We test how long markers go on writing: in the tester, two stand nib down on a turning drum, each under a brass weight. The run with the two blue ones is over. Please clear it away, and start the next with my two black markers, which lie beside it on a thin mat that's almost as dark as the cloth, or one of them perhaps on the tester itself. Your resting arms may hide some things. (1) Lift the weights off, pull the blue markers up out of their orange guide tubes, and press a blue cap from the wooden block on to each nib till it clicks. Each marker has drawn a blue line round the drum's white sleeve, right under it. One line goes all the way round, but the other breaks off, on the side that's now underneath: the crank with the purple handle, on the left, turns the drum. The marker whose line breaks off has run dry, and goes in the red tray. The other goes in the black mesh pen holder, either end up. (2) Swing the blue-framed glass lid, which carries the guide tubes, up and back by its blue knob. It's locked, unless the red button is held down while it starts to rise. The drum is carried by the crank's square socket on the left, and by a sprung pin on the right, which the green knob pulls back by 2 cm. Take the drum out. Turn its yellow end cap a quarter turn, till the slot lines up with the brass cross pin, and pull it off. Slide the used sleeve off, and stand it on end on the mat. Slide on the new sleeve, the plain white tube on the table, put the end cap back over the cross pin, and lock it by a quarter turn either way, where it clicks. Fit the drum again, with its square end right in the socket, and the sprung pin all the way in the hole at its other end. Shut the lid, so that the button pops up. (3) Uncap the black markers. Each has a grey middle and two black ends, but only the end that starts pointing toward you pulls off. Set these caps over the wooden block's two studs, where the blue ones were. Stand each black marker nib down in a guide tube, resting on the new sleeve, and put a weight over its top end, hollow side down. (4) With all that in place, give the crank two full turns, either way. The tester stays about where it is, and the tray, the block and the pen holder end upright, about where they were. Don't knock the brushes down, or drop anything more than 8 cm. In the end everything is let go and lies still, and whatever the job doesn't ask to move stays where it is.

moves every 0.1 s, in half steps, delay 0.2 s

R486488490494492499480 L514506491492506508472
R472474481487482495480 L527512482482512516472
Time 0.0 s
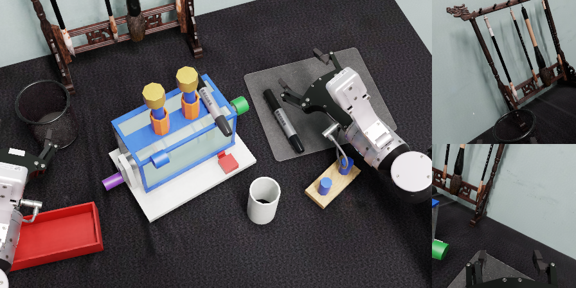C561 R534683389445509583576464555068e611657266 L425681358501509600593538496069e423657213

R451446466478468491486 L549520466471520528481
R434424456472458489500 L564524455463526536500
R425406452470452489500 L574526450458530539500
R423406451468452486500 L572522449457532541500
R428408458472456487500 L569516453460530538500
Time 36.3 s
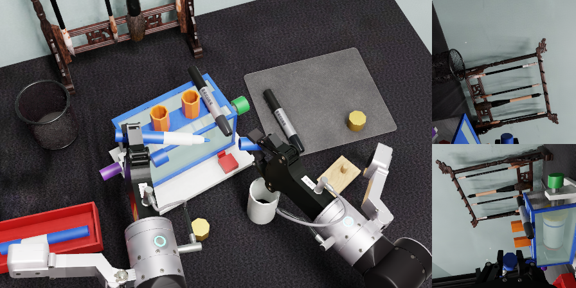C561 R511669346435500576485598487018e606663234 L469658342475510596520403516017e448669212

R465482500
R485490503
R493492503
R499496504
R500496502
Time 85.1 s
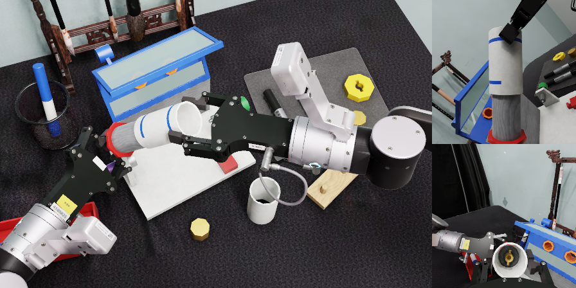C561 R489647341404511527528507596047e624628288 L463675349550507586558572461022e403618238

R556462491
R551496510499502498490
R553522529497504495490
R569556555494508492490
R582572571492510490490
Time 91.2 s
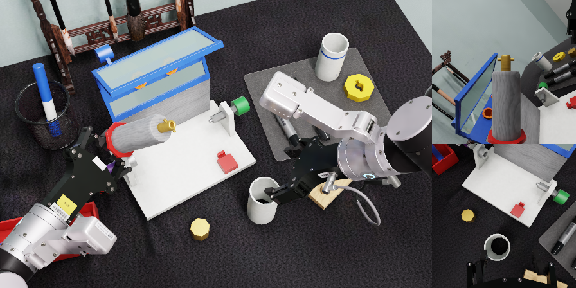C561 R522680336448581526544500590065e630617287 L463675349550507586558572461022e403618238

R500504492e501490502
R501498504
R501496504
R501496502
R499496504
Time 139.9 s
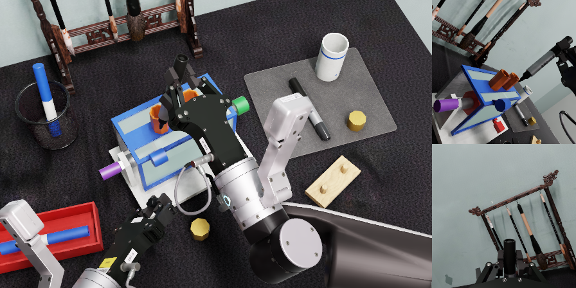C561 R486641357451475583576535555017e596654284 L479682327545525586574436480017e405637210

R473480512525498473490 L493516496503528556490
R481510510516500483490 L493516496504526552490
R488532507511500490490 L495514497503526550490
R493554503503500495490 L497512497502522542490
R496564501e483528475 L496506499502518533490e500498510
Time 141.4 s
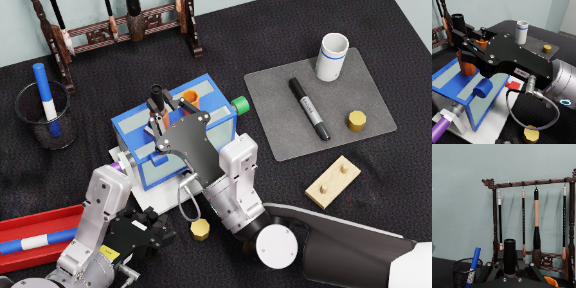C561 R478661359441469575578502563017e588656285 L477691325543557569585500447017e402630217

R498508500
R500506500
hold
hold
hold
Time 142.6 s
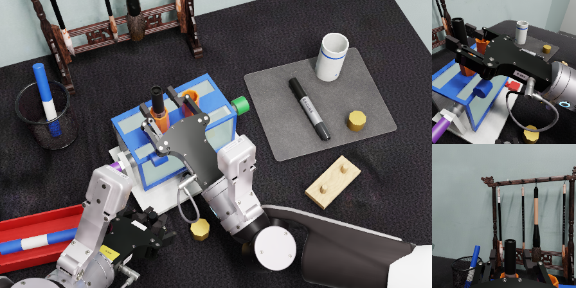C561 R478662359441470575578502562039e588656284 L477691325543557569585500447017e402630217

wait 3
R512496484
R524492469
R542496469491502494500
R553504477484502490500
R566512507469504482500 L519500505
R572520533458508476500 L539500509
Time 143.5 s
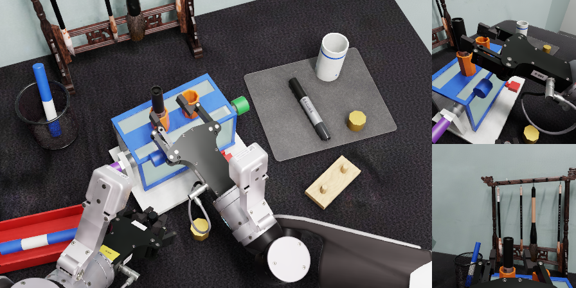C561 R483662355441474577579502561039e596655283 L477691325543557569585500447017e402630218

R577514547455508473500 L579502514
R577512555452506470500 L602502520
R580512562452506470500 L624502521
R580512562454508471500e530454521 L630504524
R579520564454508471500e512464526 L636504526500500498490
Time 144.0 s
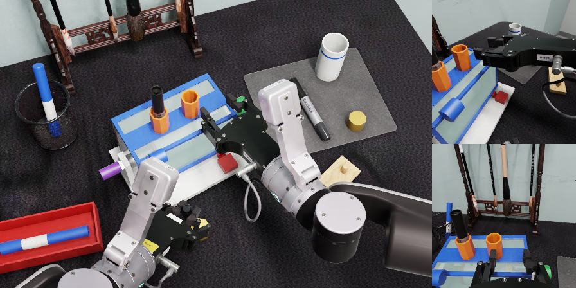C561 R502672363446524580584507554039e612644285 L493691328542558570585501448017e409639226

R581526564454510471500 L634502525
R584532571454510469500 L632502525
R582534571452510468500 L628504524e607548552
R574534569455510471500 L614504521e601540540
R569532566459510474500 L603506516499498498490
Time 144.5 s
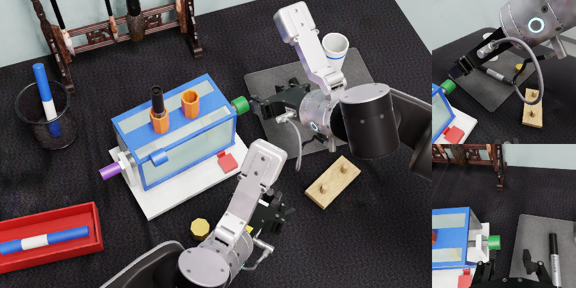C561 R523685376465572559589506546039e613635292 L524692335542557570585501448017e429652242

R557530555464508477500 L579504514
R545524545472506481500 L568504510
R528514531480504487500e457454541 L545504509
R519506525488504491500e470452532 L532502505
R514494520497502495500 L516502504
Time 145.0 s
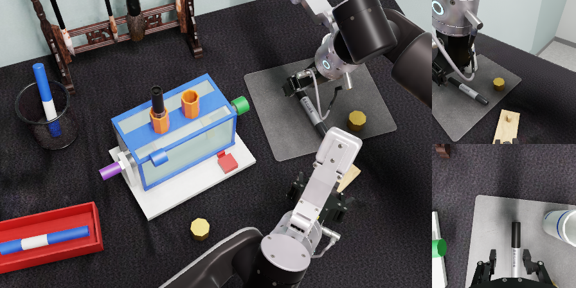C561 R538696386485594531592502540039e599629304 L545693339542557571586500449017e448658249

R504490511 L506502501
R501494504
R501494504
R503494505
R501494504
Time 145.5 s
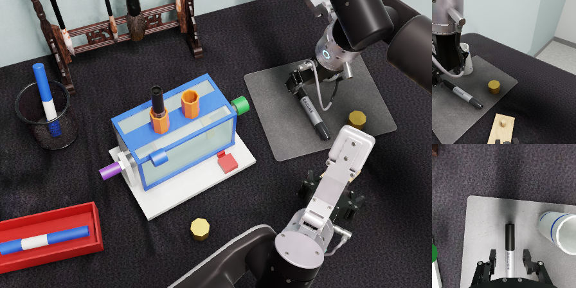C561 R539697388487595528592501539039e596624308 L548693339542557571586500449017e451658250

R501494504
R500496502
hold
hold
hold
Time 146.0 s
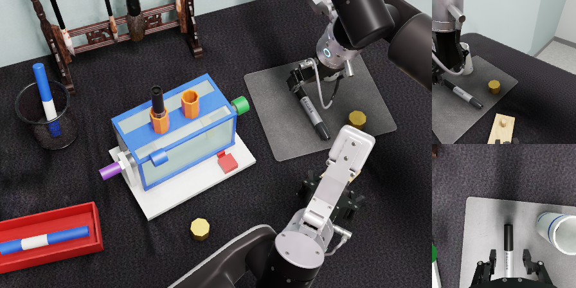C561 R540696389488595528592500539039e596624308 L548693339542557571586500449017e452658251

hold
L508500516
L517502531
L528502548
L532502557
L527506550
L520510536
L508522518
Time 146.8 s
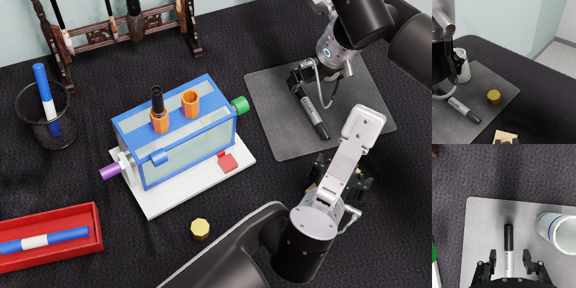C561 R540696389488595528592500538039e596624308 L553694349542557570586500449017e458655256

L503526505e502492511
L500530500e498494508
L498528501
L498526500
L500520498
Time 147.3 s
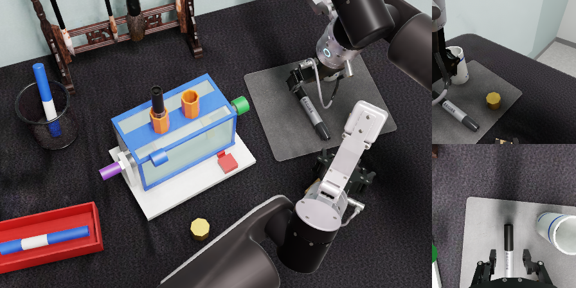C561 R540696389488595528592500538039e596624308 L555699352542557571586500449017e461653259

L501514496
L500506498
hold
hold
hold
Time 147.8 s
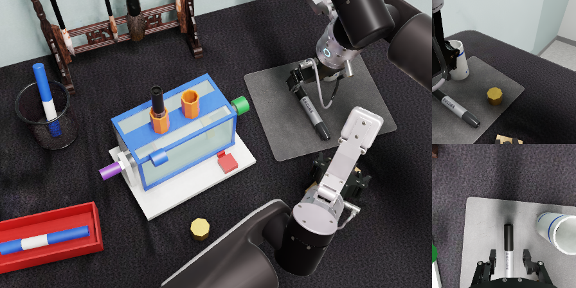C561 R540696389488595528592500538039e596624308 L555703352542557571586501449017e462654259

R499518506 L502500499498500500522
R495534511 L502500499498500500522
R493550513 L500500498500500500519
R491554512499502498500e464494512 L498502500500500500505
R494544509e469490511 L496488493
R496528509 L491476488
R499514506 L490466483
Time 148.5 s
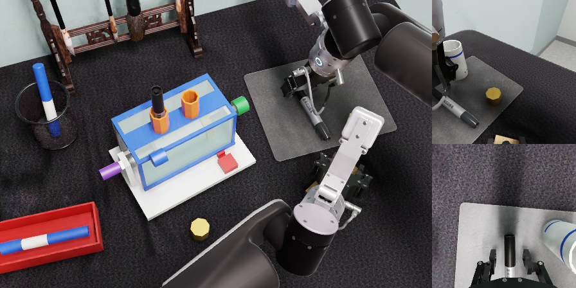C561 R538706392488595528593501538039e591624309 L555702352542557570586500449038e462654259

R498506501 L488462483e470494503
L491470486e476492505
L492476492
Re501486504 L495490495
Re501486504 L498496500
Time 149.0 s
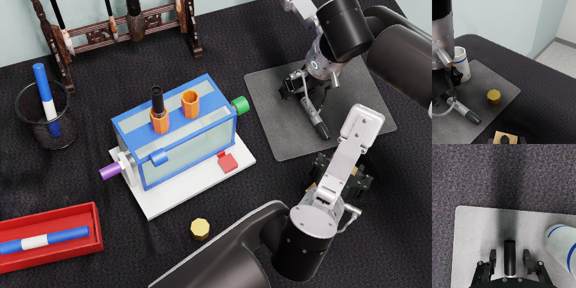C561 R538708393489595528593500537039e588624310 L553695348542557570586500449038e457653258

hold
hold
R501502496
R501502496
hold
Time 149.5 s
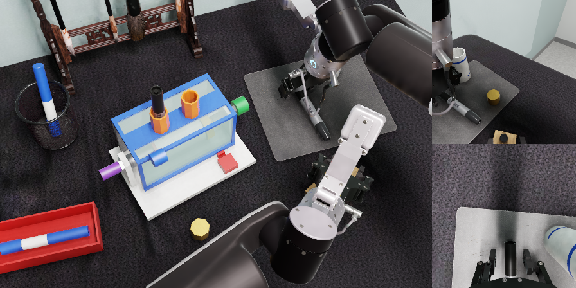C561 R538708393489595529593500538039e588622310 L553694348542557570586500448038e456653258

hold
hold
hold
R500500502500500502460 L487494495500494490500
R500500502500500500460 L475488492499490479500
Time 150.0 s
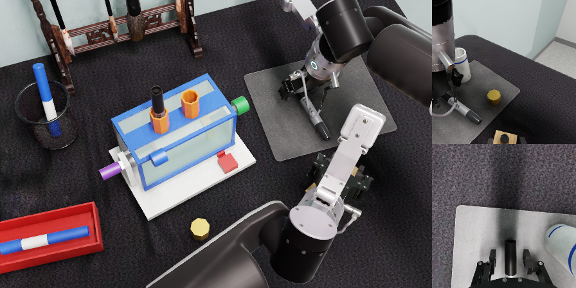C561 R538709392489595528593500538039e588622310 L553694348542557570586500449038e455654257

R501500502500500500473 L453484483497480460500
R500500500500500500483 L441476478498474448500
R500500500500500500483 L431480471497472444500
R500500500500500500483e501486504 L431476471497470444500
R501478494e518478504 L430476473497470444500
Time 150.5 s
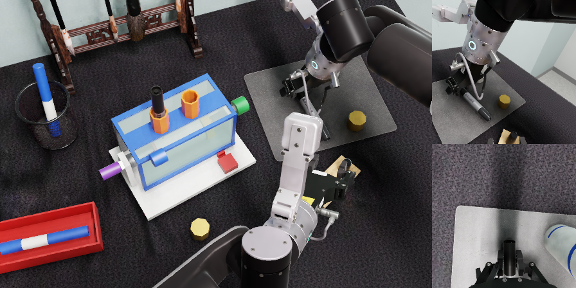C561 R538709393489595528593500538017e589622310 L543688345546544577589473462038e447659247

R509456488 L433476472497472444500
R499434477504506509490 L430476473497470444500
R487422466508512520490 L430476473497470442500
R474436455514522536490 L433476472499470442500
R466456445516530547490 L430476473499470444500
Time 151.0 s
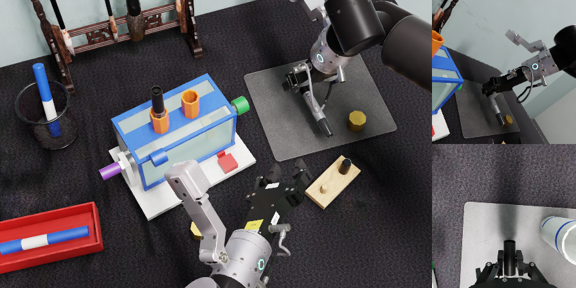C561 R538698390486594531594503535017e597619309 L525680340541522589570430485038e441665225

R462468434515532551490 L431476471497470444500
R460468433517534551490 L428474473497470444500
R459468431517534551490 L430474473497470444500
R456470426514532553490 L430474473499470444500
R457472428516532553490 L436472475498472446500
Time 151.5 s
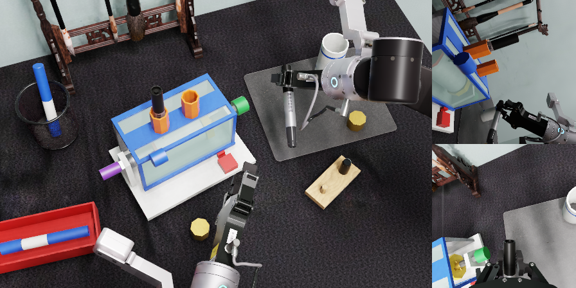C561 R528683380461574555591539511017e617622297 L507673334523506597528404499038e444668207

R457472428517532551490 L438474477498472448500e549502440
R455474428515530551490 L449476482500476457500e547500449
R451472429514530553490 L457484484499480463500
R453476429512530552490 L468488486500486475500
R451482429511528550490 L478490491500490484500
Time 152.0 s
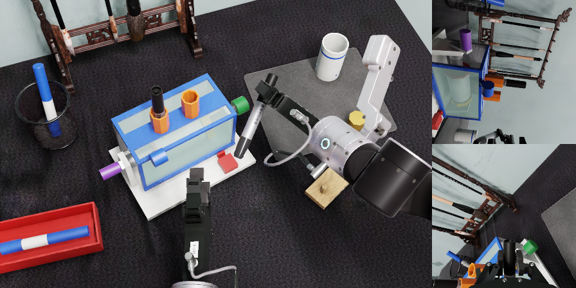C561 R518669367455538581564577500017e621632287 L492667329502502600484401502038e453668194

R458488441509524541490 L489496495500494492500
R462494450504520534490 L497496497
R475500465503514523490e455564455 L499500498
R480504473500508516490e465556447
R495516485496506507490
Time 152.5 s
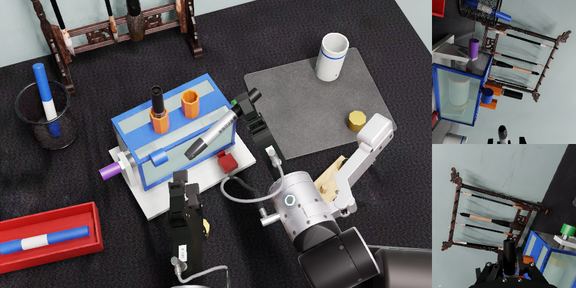C561 R509660356466511593531595501017e610649282 L489665328496502600474404501038e456668190

R498516491
R501514496
R501512494
R499510494
R499510496
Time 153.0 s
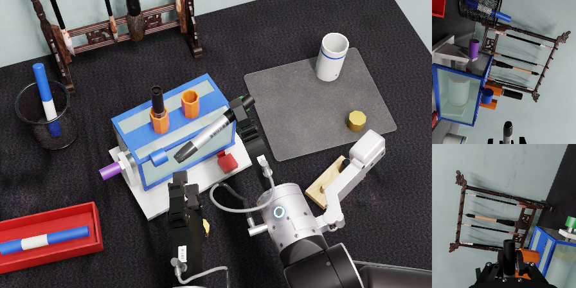C561 R507660354468508595526596500017e605655277 L488665327496502600474404501038e456668190

R499510496
R499506496
hold
hold
hold
L500500518
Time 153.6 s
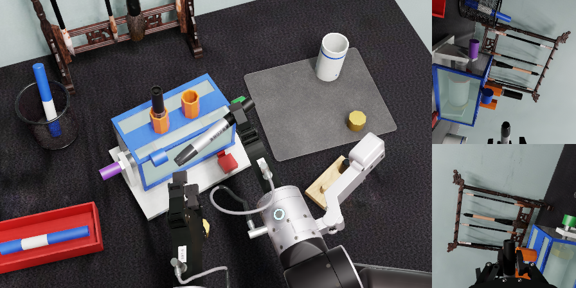C561 R507661353468509594527596499017e605655276 L488665327496502600474404501038e456668191

L498500534500502500500
L497496549
L496496552502502500500
L498496543
L497498530
L498500516
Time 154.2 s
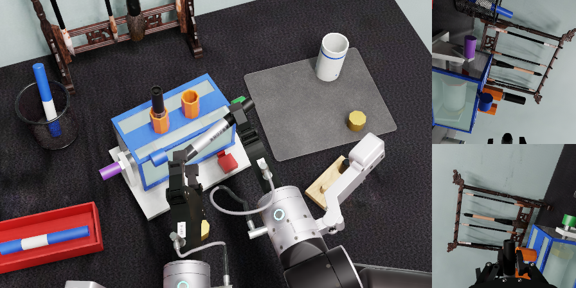C561 R507661353468509594527596499017e605655276 L488665336497502600473404501038e457670197

L499500506
hold
hold
hold
L501500502500502500462
L500500502500502500462
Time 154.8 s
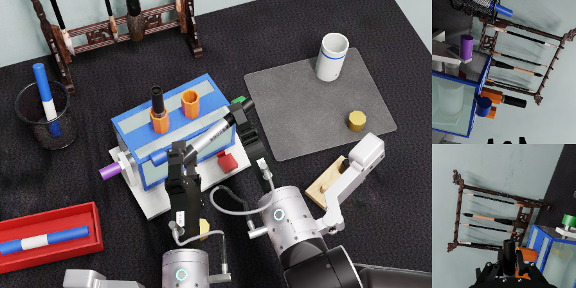C561 R507661353468509594527596499017e605655276 L488665339497501600473404500038e458671200

L498500501500502500475
L498500500500500500484
L498500500500500500484
L500500500500500500484
hold
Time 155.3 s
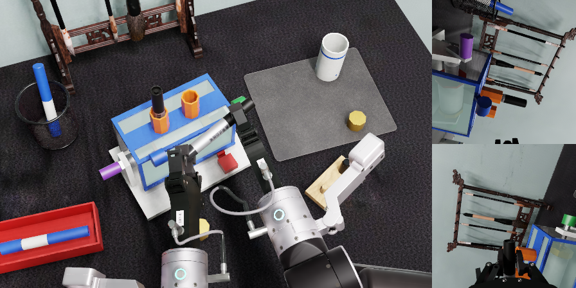C561 R507661353468510594527596499017e605655276 L488665339498501600473404501017e457670200

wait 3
L486504490
L474508479
Re498516473 L460512470
R508498508e498520465 L452516468499498504490
R504504501 L472530473500506516490
L491538477502514525490
R495492505510496492490 L504550484499520539490
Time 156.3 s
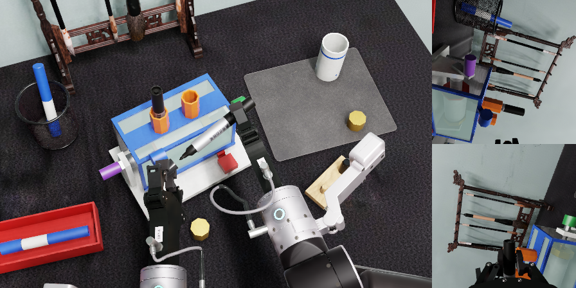C561 R507661353468509594526596499017e605657273 L481668334499501600475403501017e451668194

R489482510518492484490e498510483 L509552488500526551490
R481470518533488473490e501502494 L512542491501530556490
R478464522541486466490 L510534494501530558490
R474462525547484460490 L509524496501528558490
R473454528551484459490 L507520496501530558490
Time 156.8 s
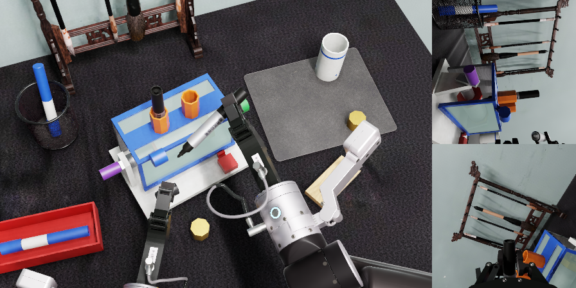C561 R504657355463498593538591517017e605657273 L482678330518503598515401500017e436663194

R473454528551484459490 L507518496501530556490
R473454528549484458490 L505514497501530556490e449468523
R473454527549484458490 L505514497501530556490
R473454527550484461490 L503512497503530556490
R475458527548486462490 L505512497503530558490
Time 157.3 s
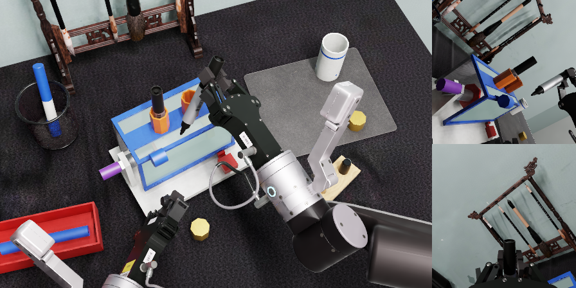C561 R497645360444477580560556558017e608649282 L484683329538518591561421490017e422655200

R477462527544488463490 L505512497501528558490
R480472522536490469490 L505510497503528556490
R485480519528492476490 L505510497503530556490
R489510514519494482490 L505512497502528554490
R491532510513498489490e486516497 L504508499503526550490
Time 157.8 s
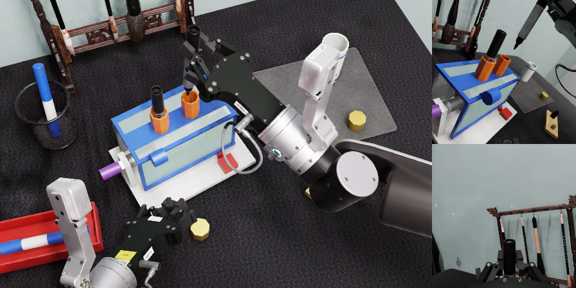C561 R491636365427469561561512578017e609641290 L485687328546539580587461469017e413647208

R493556504505500495490e480530487 L504506499501522541490
R496568501 L504504499500518533490
R498580501 L502504499501514523490
R496584499 L504504499500510516490
R496584499 L502504499500504508490
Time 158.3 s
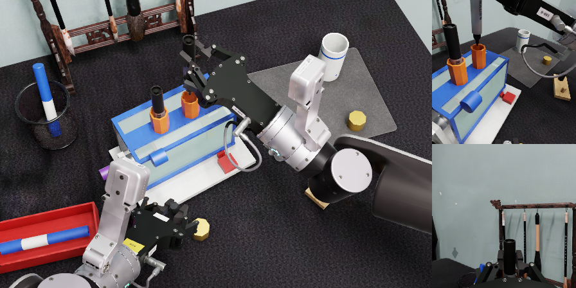C561 R490645366424468557560501580017e606644290 L485690328543555572587495452017e410643216

R496580499 L504500499
R498564500 L505500497
R498550500 L505500497
R498530500 L502502499
R498518500 L502502499
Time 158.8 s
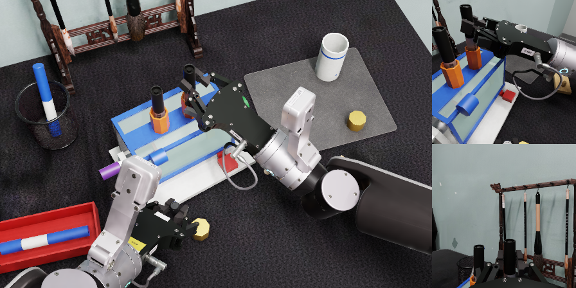C561 R489660366424468557559501580017e600649289 L485690328542557571586500449017e409642217

R498512500 L502502499
R498512500
R498510500
R498510500
R500506500
hold
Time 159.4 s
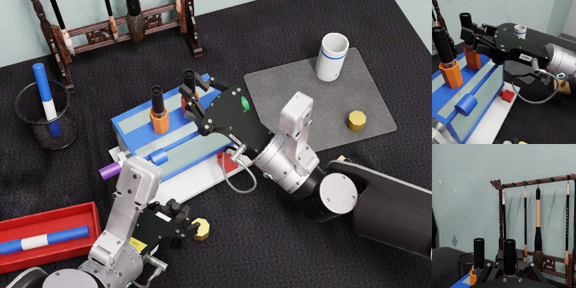C561 R489662366424469557560501580017e599650288 L486690328542557571586500449017e409642217

hold
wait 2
R500500500500500500531
R500500500500500500531
R500500500500500500527
R500500500500500500509
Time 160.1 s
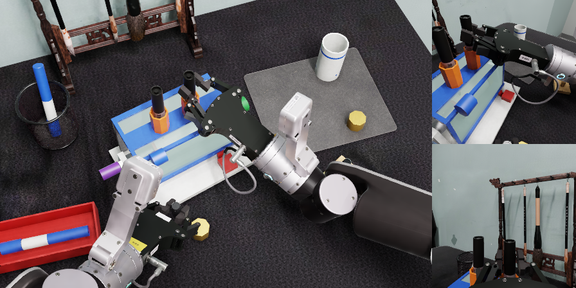C561 R489663366424469557560502580030e599650288 L486690328542557571586500449017e409642217

hold
hold
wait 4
R515496487 L522502503
R533492475 L543502508
R562502473495502495500 L587502514
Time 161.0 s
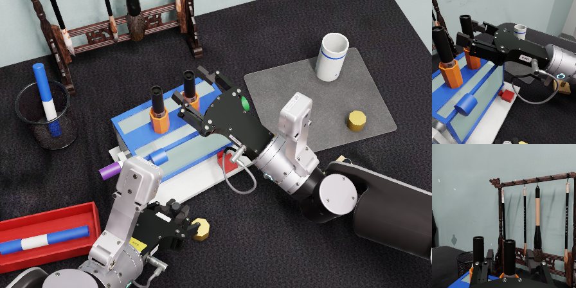C561 R489662366424469557560502580047e601649287 L486690328542557571586500449017e411644218

R578512475490506489500 L614500521
R601534491480510481500 L640500517500504498490
R611550501473514475500 L640500517
R623558511472516471500 L632502508
R623560509472516471500 L619502501
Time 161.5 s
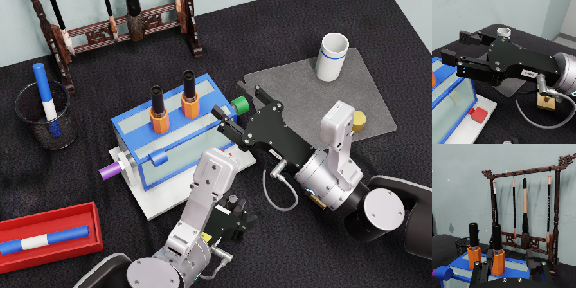C561 R507666362425483564564504576047e617642282 L510692331542558570586500449017e424654228

R627560511470518470500 L596504494
R625560511470516470500 L578504490
R625556511470516470500 L552506490
R625556511470516470500 L537504490
R611550510475514476500e528456476 L515504497
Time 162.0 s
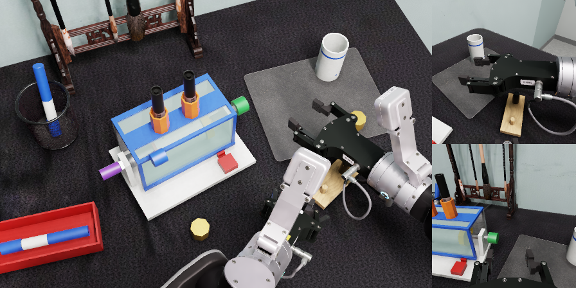C561 R537683365436520574576505565047e634626276 L535693331542557570586500448017e442662237

R598542511478512478500e521466480 L506502499
R581538507480512481500
R570530508485510484500
R548518507490506489500
R533510508494504492500
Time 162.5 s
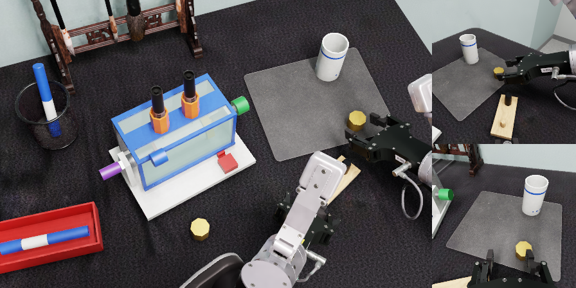C561 R562695366451548573584502555047e640616272 L538693330543557570585500448017e445663237

R515498508
R506494508
R503492507
R501494506
R501494506
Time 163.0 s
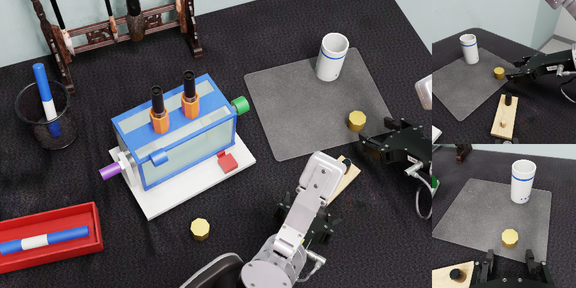C561 R567698367456554572585500553047e640614271 L538693330542557570586500448017e445663237

R501494506
R501496502
hold
hold
hold
hold
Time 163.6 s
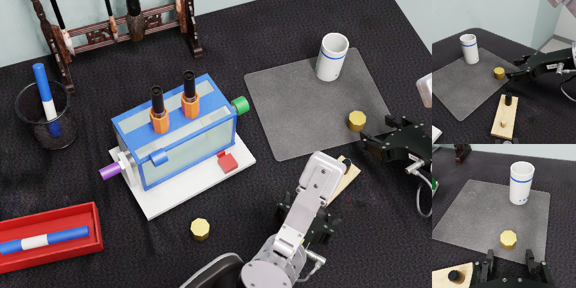C561 R568698367456553572585500552047e640614271 L538693330542557570586500448017e445663238

L512500519
L523502540
L532500557
L535502562
L525514543
L513524524
L503534507
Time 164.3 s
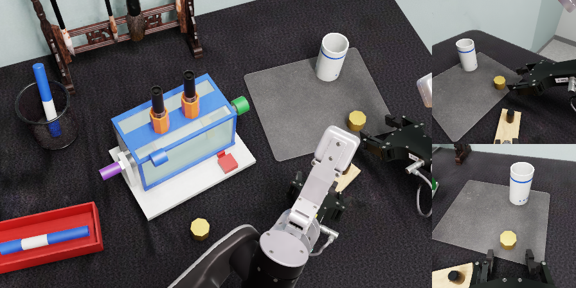C561 R568698367456553572585500552047e640614271 L544695341542557570586500448017e452662245

L501530502
L500528498
L501528496
L500518498
L500508498
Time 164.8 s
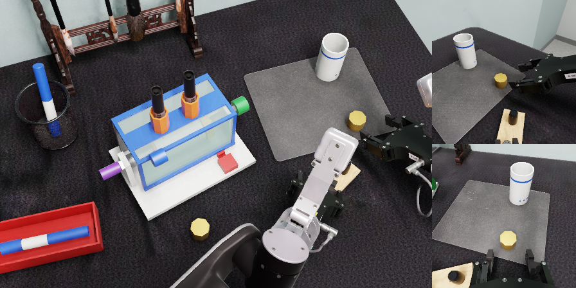C561 R568698367456553572585500552047e640614271 L545701343542557571586500449017e454661246

hold
hold
L502500499500498500532
L502500499500498500532
L502500499500500500527
L498500501500500500509
